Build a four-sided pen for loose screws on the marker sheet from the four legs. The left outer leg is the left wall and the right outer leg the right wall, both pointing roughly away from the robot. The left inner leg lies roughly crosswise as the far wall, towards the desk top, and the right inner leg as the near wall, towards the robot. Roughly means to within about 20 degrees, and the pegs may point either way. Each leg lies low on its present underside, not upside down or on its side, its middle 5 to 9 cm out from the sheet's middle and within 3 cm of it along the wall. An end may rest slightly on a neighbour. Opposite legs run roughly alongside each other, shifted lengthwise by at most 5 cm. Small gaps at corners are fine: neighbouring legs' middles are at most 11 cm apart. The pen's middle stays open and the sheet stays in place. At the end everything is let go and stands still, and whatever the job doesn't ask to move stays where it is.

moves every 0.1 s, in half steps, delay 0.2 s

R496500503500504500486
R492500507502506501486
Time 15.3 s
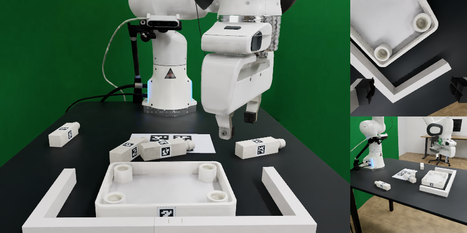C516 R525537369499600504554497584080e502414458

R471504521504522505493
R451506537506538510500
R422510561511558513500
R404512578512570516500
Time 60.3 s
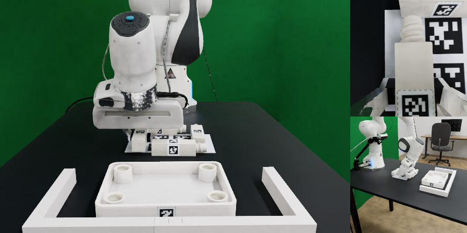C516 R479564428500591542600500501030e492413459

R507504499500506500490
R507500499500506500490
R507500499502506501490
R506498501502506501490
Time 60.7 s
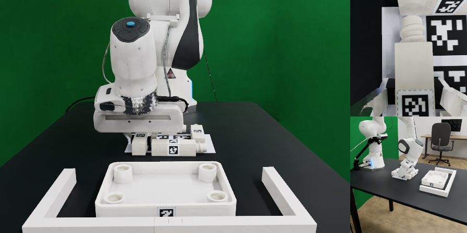C516 R479566428500591541600500501030e492415458

R506498501502506501490
R506498501502506501490
R506498501502506501490
R506498501502506501490
R506498501503506499490
R506498501
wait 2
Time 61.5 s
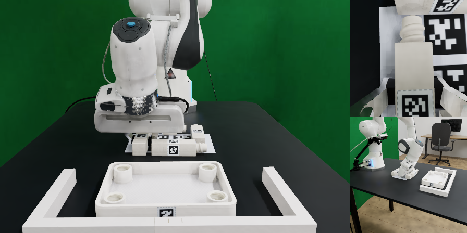C516 R480566428500591541600500499030e492415458

hold
hold
hold
hold
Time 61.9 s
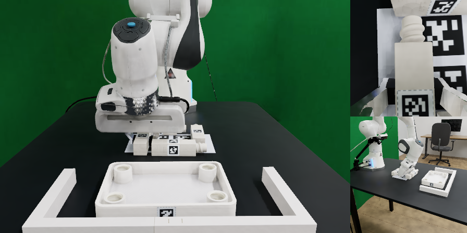C516 R480566428501591542600500498030e492415458

hold
hold
hold
hold
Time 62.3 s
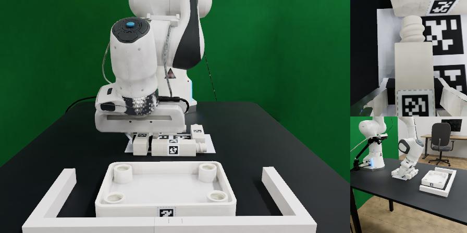C516 R480566428501591542600500498030e492415458

hold
R500500500499500502537
R500498500499500502537
R500492500500500500531
R500484500500500500511
R500448500
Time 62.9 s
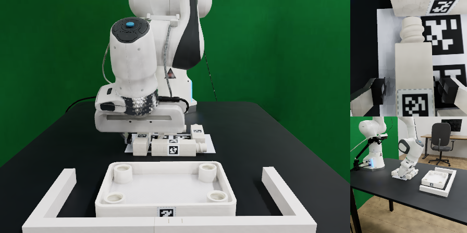C516 R480566428501591542600500497065e492414458

R498412499
R498378499
R497356501
R496376507494498503500
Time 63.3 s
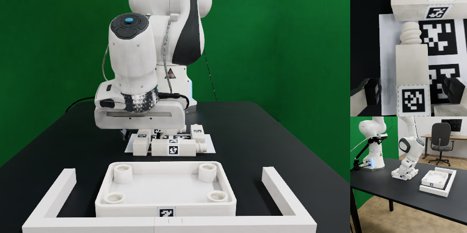C516 R480560427502590544600499497066e492411463

R494406515494496503500
R495446522495496504500
R494476524497496505500
R492492523499496506500
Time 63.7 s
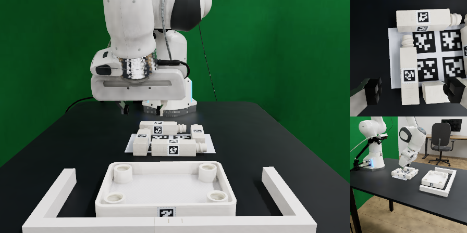C516 R481544425504590543600498496066e492404474

R492496519499494506500
R492494516497494505500
R491494513497494505500
R491494513497496505500
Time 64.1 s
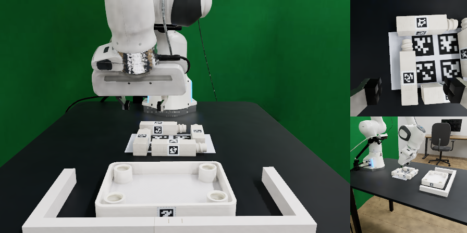C516 R481544426504590543600498496066e492403477

R491494513497496505500
R491494513497496505500
R491494513497496505500
R491494513497496505500
R494494511497496505500
R498494508
R503494504
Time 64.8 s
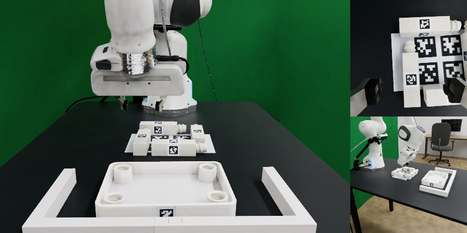C516 R479544428502590543600499497066e492403477

R504494502
R503496499
hold
hold
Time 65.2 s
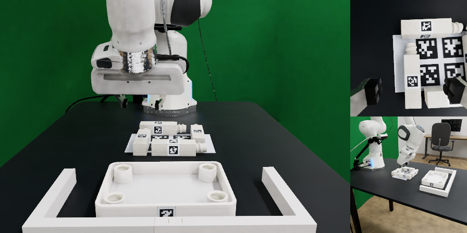C516 R480543428501590543600500497066e492403478

hold
hold
hold
hold
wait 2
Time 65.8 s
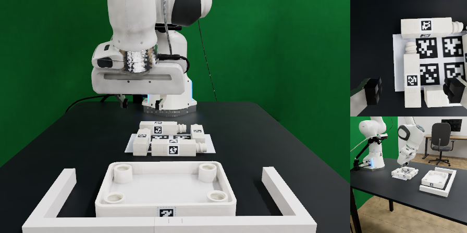C516 R480543428501591542600500498066e493403478

hold
hold
hold
hold
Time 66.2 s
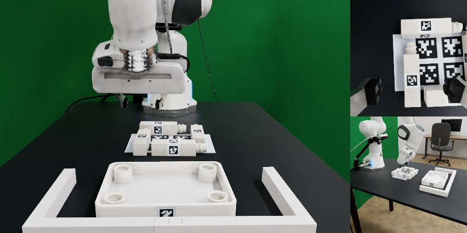C516 R480543428501591542600500498066e493402479

hold
hold
hold
hold
